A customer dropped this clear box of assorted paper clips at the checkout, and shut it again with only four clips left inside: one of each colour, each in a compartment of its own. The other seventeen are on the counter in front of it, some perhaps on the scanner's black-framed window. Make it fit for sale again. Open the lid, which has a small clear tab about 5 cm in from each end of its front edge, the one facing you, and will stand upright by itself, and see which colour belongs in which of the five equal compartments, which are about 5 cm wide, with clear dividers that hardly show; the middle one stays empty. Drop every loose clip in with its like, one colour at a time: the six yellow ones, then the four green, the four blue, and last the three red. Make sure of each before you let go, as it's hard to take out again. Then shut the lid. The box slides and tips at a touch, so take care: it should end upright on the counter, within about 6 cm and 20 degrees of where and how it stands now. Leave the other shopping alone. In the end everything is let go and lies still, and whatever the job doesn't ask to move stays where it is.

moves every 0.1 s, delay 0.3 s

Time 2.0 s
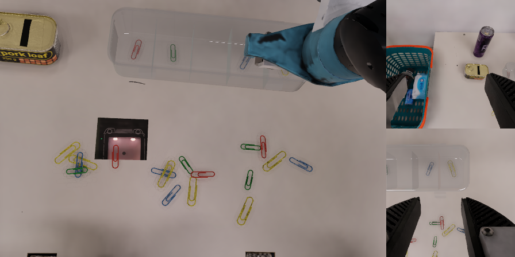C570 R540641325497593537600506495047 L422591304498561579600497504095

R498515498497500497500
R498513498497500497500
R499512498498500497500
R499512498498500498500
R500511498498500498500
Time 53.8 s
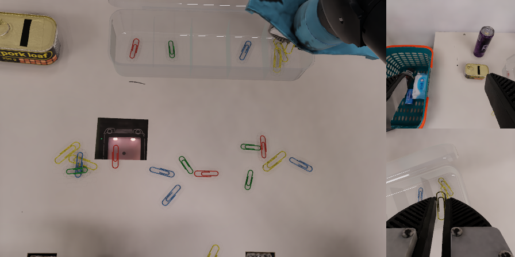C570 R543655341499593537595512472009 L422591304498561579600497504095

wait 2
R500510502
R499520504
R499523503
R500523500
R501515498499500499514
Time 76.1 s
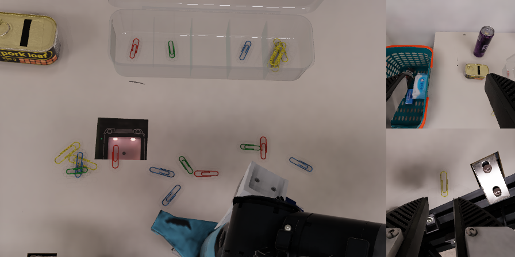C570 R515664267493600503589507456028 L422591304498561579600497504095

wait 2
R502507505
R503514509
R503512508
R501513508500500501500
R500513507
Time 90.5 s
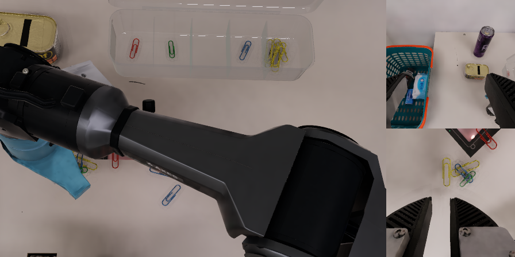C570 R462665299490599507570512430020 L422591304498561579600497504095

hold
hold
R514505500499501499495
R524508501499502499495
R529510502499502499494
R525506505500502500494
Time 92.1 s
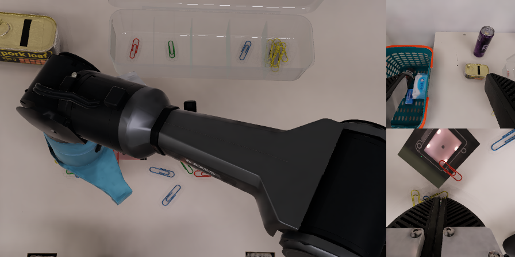C570 R476671299495600504567506426000 L422591304498561579600497504095

R502502503
R502501503
R502501503
R502501503
R502501503
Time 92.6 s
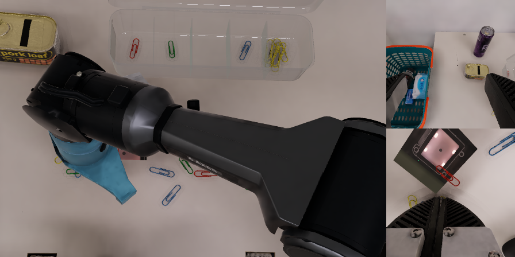C570 R477672299496600504567505426000 L422591304498561579600497504095

R501500502
R500499502
R500498501
R500498501
hold
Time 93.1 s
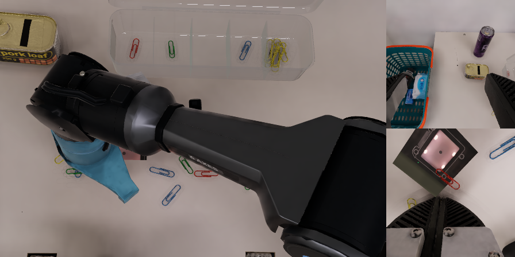C570 R477673300496600504567506426000 L422591304498561579600497504095

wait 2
R500503500
R500507500
R500510500
R500513500
R500511500
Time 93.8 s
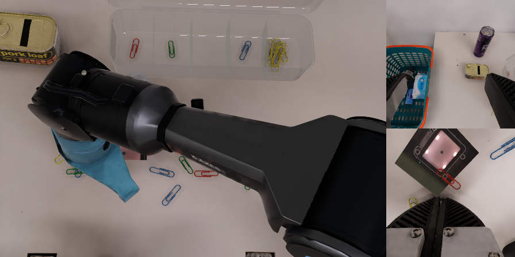C570 R477672300495600504568506427000 L422591304498561579600497504095

R501509500
R501509500
R501509499
R503509495
R505509491
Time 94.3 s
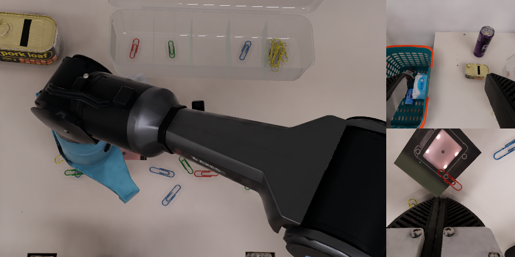C570 R477673300494600505567508427000 L422591304498561579600497504095

R506508487
R508509484
R509509480499501497500
R510509478498501497500
R511509477498500496500
R512508477498500496500
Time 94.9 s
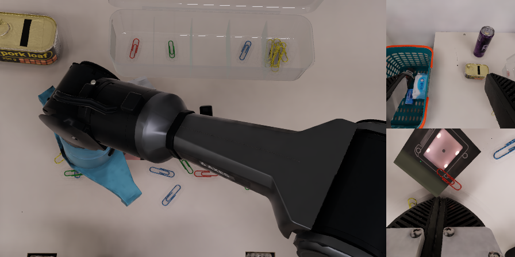C570 R477673299491599507567511427000 L422591304498561579600497504095

R512508477498500496500
R512508478498501496500
R512508479498501496500
R512508479498500496500
R510507484498500496500
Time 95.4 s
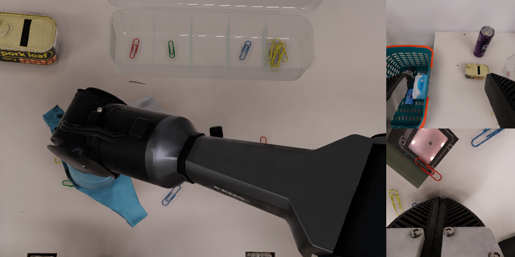C570 R479673293490599507567512427000 L422591304498561579600497504095

R509507489498500496500
R508500492498501496500
R507493492498501496500
R507484492498501496522
R505476494499500497522
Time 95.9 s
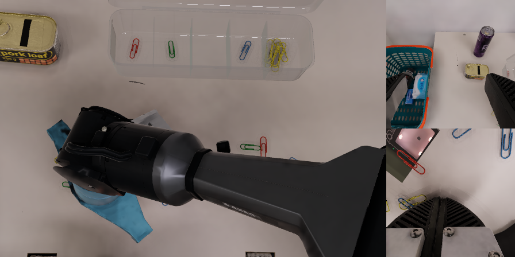C570 R480674289490599506567511427000 L422591304498561579600497504095

R490475507500500499515
R478480518
R474486524500501501500
R483495518
R488497514
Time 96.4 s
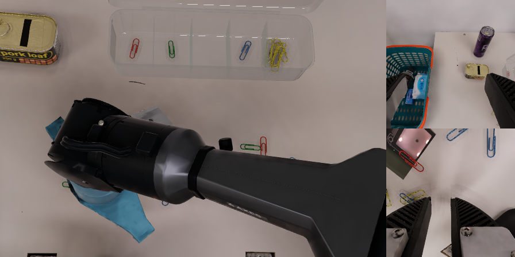C570 R482669288494600505567508426021 L422591304498561579600497504095

R488498511
R488497511
R489497510
R492497508
R494498506
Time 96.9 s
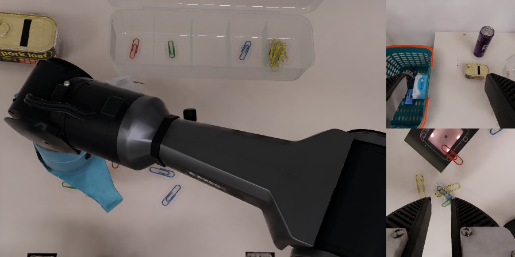C570 R472666297492599506567510426021 L422591304498561579600497504095

R495498505
R495498505
R494498505500500499500
R495498504
R497499502
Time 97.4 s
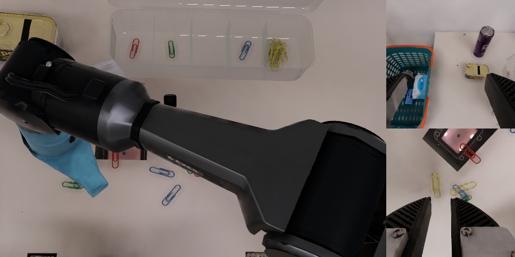C570 R468665300492600506567510426021 L422591304498561579600497504095

hold
hold
hold
hold
hold
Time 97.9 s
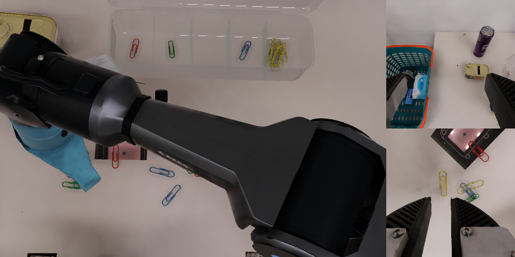C570 R466665302492599506567510426021 L422591304498561579600497504095

hold
hold
hold
R503505505
R506510509499499500500
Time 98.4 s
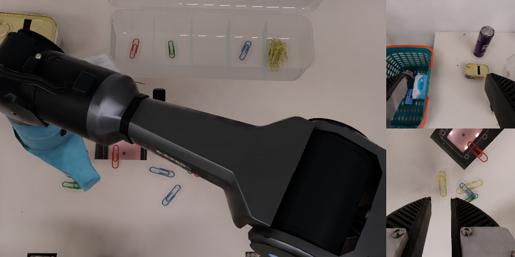C570 R466665302493600506567509426021 L422591304498561579600497504095

R508513511
R506512508
R503512504
R501511501499500500500
R500512501
R501512501
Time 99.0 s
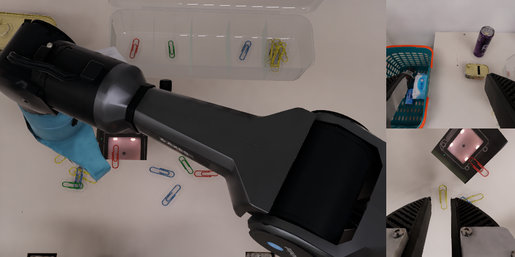C570 R469667305495600505567508427021 L422591304498561579600497504095

R500509501
R500509500
R500510499
R499509499
R499507499
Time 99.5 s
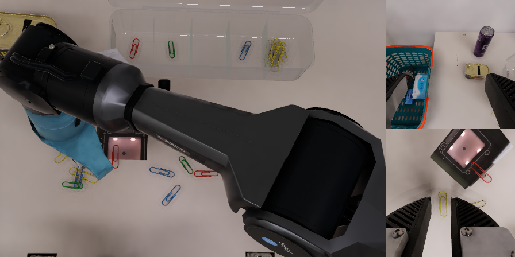C570 R470670306495600505568507427021 L422591304498561579600497504095

R499505499
R499504499
R500503499
R500502499
hold
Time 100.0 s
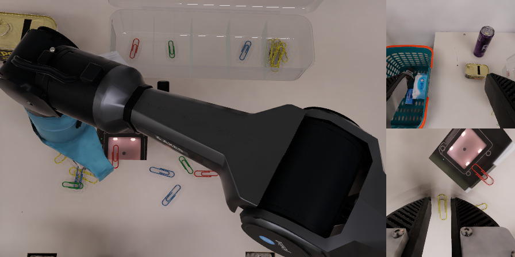C570 R470672306495600505568507427021 L422591304498561579600497504095

hold
hold
R500502500
R500505500
R500506500
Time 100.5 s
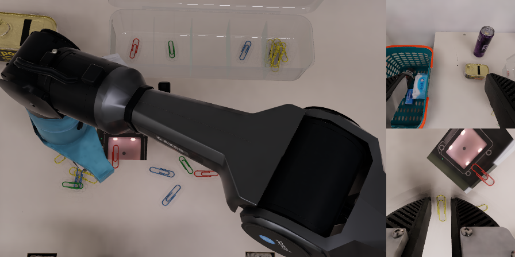C570 R470673306495600504567507426021 L422591304498561579600497504095

R499507500
R499509500
R500510500
R500509500
R500510500
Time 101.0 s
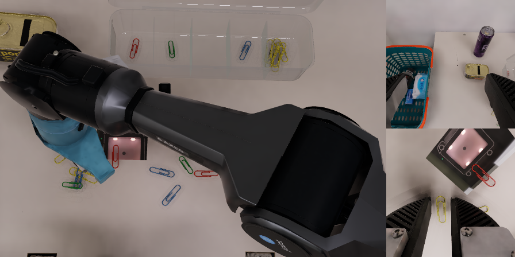C570 R470674306494600504567507427021 L422591304498561579600497504095

R500510500500500499495
R500510500500500499495
R501510499500500499494
R501510499500500499494
R501509499499500499494
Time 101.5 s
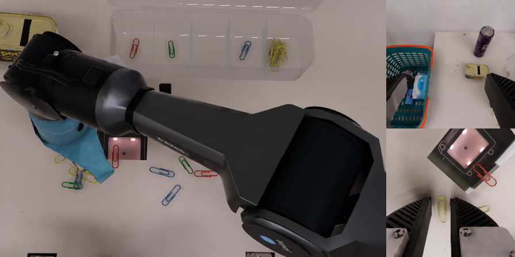C570 R469674306494600505567508427019 L422591304498561579600497504095

R501509499499500498495
R501509499499500498495
R501508499499500498495
R501508499500500499495
R501508499500500499495
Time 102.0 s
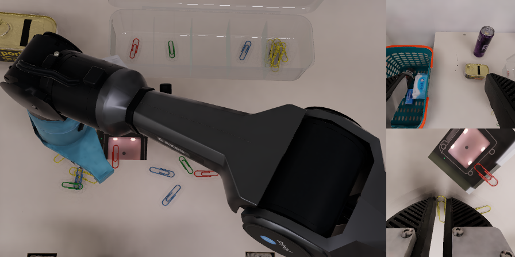C570 R469674306493600505567508427011 L422591304498561579600497504095

R502509499499500498495
R501509499499500498495
R501508499499500498507
R502508499
R502508499
R502509499
R502508499
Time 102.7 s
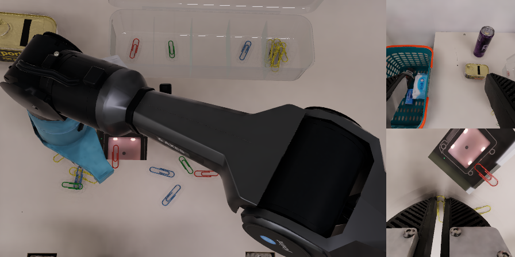C570 R469674306493600505567508427008 L422591304498561579600497504095

R502508499
R501508499
R502508499
R502496499500500499500
R503484499
R519474503502496498500
R534465508504492498500
R545465511505490498500
R548471513506490497500
R547478513506490496500
R532484510505492498500
R531483511505492498500
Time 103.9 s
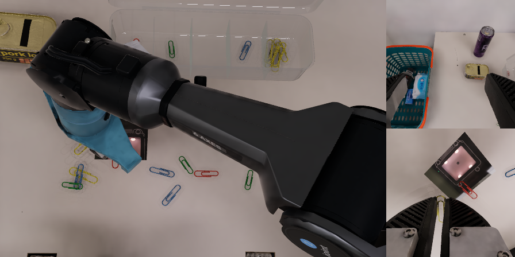C570 R479667308495600507573509432008 L422591304498561579600497504095

R533482512506491499500
R540481513506490498500
R530483511505493499500
R530483511506493499500
R533482512506492498500
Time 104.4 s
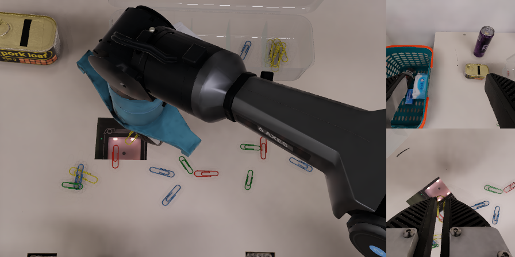C570 R494664311498599510580507441008 L422591304498561579600497504095

R540481513507490498500
R530484511506492498500
R530484511506492498500
R534484512506491498500
R541482514506490498500
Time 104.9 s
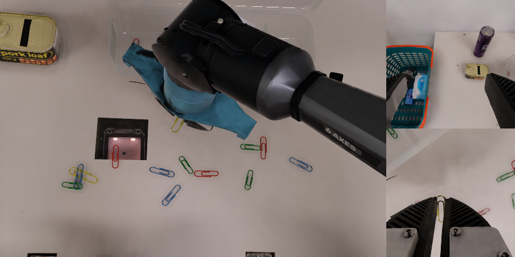C570 R508660315500599514586507450008 L422591304498561579600497504095

R531484511506493498500
R530484511506492498500
R534484512506491498500
R541482513507490497500
R530484510506492498500
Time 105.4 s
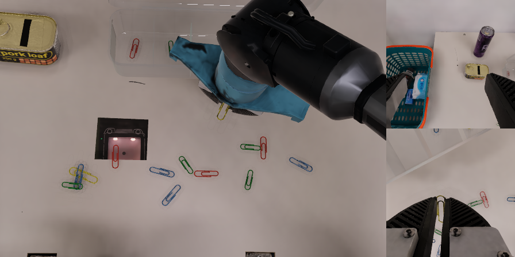C570 R522658319501598519591507459008 L422591304498561579600497504095

R529484513506491498500
R532484517507490497500
R537483519507489497500
R525484525508486496500
R514486529509485496500
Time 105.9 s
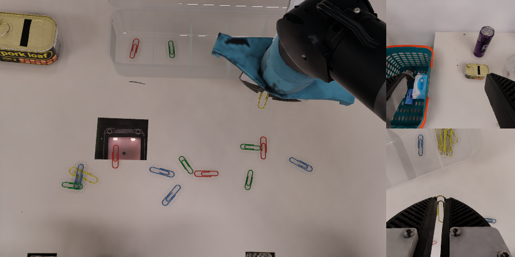C570 R535655323501597524595506470008 L422591304498561579600497504095

R504487531509485496500
R501491530508488497500
R500494526507491497500
R500495522506493497500
R500494519506494498500
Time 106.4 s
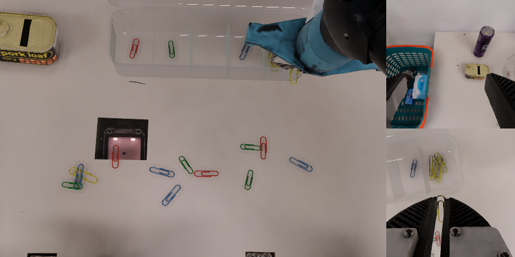C570 R543653331501595530599504486008 L422591304498561579600497504095

R500493518505495498500
R500493517505496498500
R500493516505496498500
R500493516505496499500
R501492514505496499500
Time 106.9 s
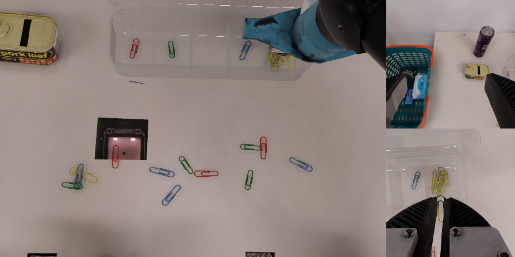C570 R543655337500594534600501497008 L422591304498561579600497504095

R500491512504498499500
R500490509504499500500
R500489508503499500500
R500489507503499500500
R500489507503499500500
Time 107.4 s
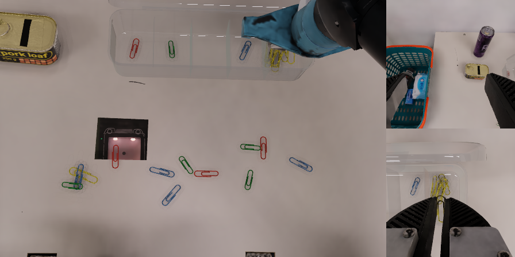C570 R543656340500593536600500501008 L422591304498561579600497504095

R500491505
R500494503
R501496501
R501497500
R501498499
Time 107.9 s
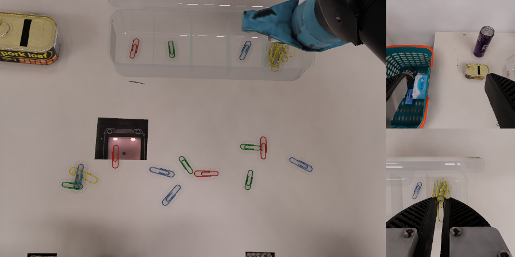C570 R542655342499593538600500501008 L422591304498561579600497504095

R501498499
hold
hold
hold
hold
R500510502
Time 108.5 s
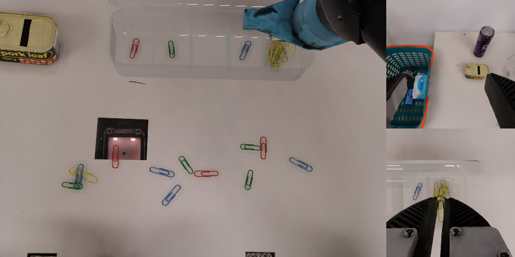C570 R543654342499592538600500502008 L422591304498561579600497504095

R500520505
R499524505
R499527502
R499520500499501500514
R499513499499501501507
R499509499
R499508499
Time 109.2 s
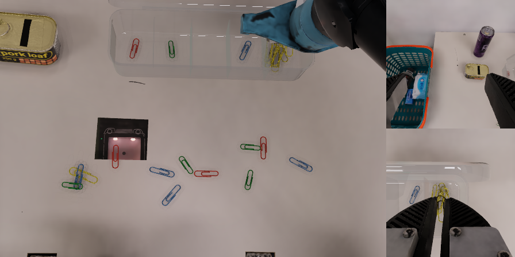C570 R543658344500592539600499503010 L422591304498561579600497504095

R499509498
R499509498
R499508498
R499490493497495499500
R499472488496489498500
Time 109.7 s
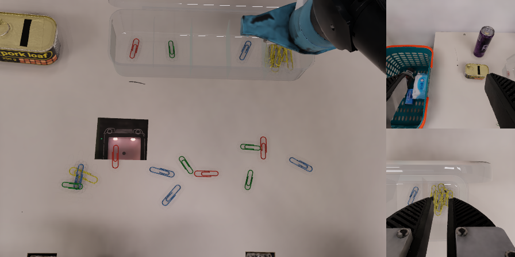C570 R543659344500592540600499502015 L422591304498561579600497504095

R499469478495482497500
R499472472495479498500
R498483466494477497500
R498491462493477497500
R489499460493477497500
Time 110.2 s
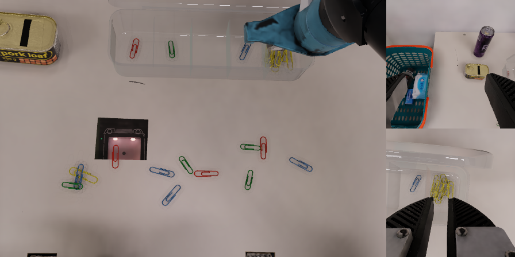C570 R543655339497594535599498514015 L422591304498561579600497504095

R480502460493477497500
R482501472495484498500
R475501478496486498500
R469503480496487498500
R464504479496486498500
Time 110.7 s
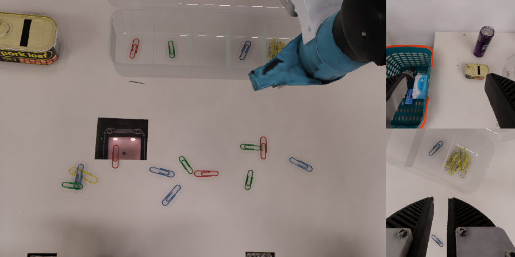C570 R541653327492596526591497541015 L422591304498561579600497504095

R461506479495486498500
R461506480495486497500
R461505481495487497500
R461505481495487497500
R461505481495487498500
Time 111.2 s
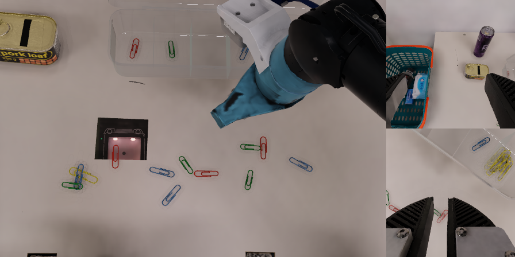C570 R527655318489598518580498560015 L422591304498561579600497504095

R462505482496487498500
R462505481496486498500
R460505480495486498500
R461505480495486498500
R460505479495485497500
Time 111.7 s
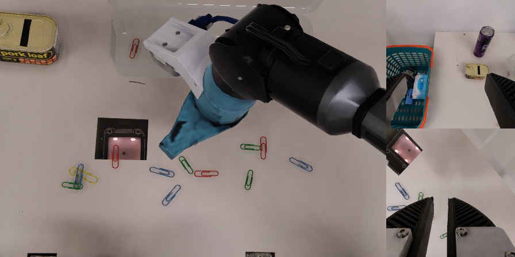C570 R513658311490599511568499573015 L422591304498561579600497504095

R461505479495485497500
R464504480495486498500
R475502485496490498500
R479501487497491498500
R481500488497492498500
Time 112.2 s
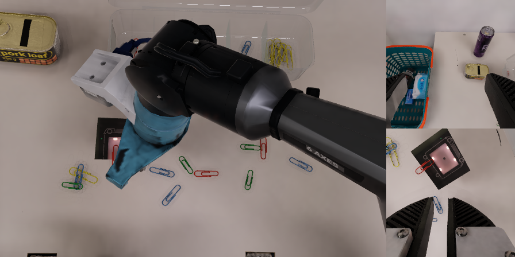C570 R495662303492600503552501586015 L422591304498561579600497504095

R482500488497492499500
R484500489498493499500
R487500490498494499500
R489499491498495499500
R491498492498495499500
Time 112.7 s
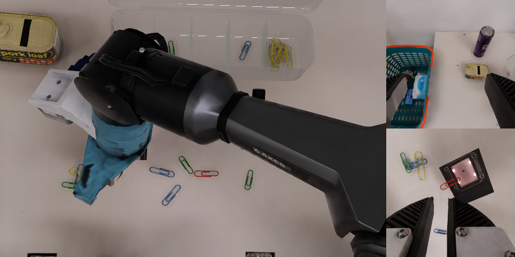C570 R486664299493600499542504590015 L422591304498561579600497504095

R491498493498495499500
R491498493498495499500
R492498492499496499500
R495498493499497499500
R497497495
